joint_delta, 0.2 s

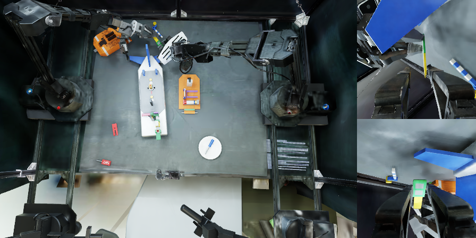R joints -20 32 3 -46 21 -121, 251 73 57, 45 50 -74, -77 64 -4, 19. L joints 59 21 31 -90 52 -112, 285 100 85, -9 -88 -47, 42 39 -82, 23. Camera -248 -16 963, 18 0 -98, 3 -100 0

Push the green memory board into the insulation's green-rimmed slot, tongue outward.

R494499502497497501493 L507504502500499501499
